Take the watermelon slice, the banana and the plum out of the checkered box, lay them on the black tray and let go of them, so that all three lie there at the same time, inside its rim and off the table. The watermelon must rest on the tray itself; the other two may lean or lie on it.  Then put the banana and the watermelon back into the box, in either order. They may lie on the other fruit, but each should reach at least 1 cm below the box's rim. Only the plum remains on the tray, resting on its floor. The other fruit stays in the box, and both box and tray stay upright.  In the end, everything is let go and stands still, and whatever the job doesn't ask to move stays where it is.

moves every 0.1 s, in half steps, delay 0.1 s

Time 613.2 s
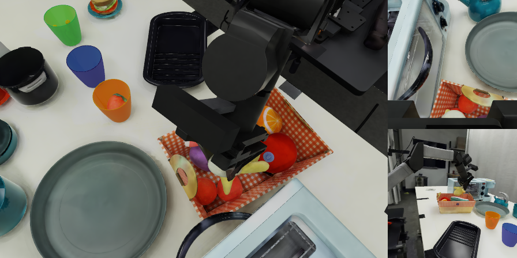C563 R511599285468578447437524574030

R493452538504530501490
R497458539505528498490
R494454536503528499490
R495454528499522502490
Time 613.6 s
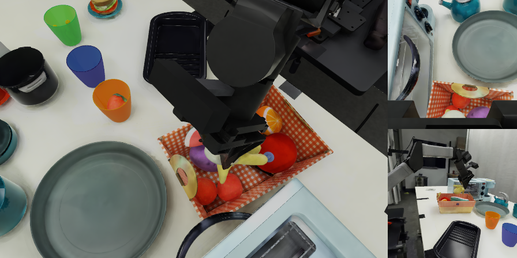C563 R510595288462579453446523581030

R497470522502514501490
R501480522503510499490
R502478520503506499490
R501480515
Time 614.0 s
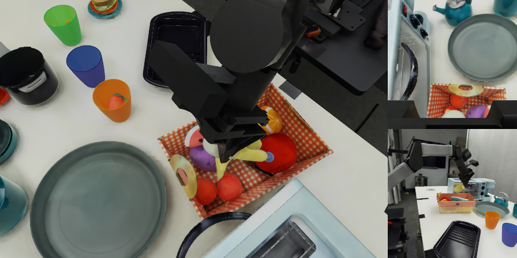C563 R510594289460580454450523583030

R501480515
R498484512
R499488510
R498486506
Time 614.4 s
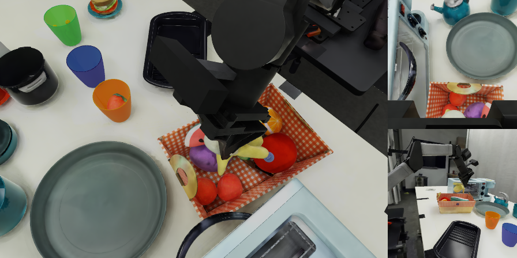C563 R510594290460581456451522585030

R497484503
R497484501
R498490499
R500492500
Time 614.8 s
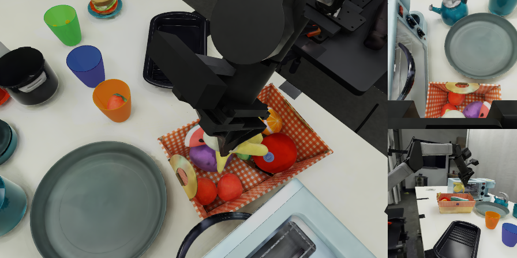C563 R510593291460580456452522585030

R501492498
R501492498
R501494498
R501494498
R501494498
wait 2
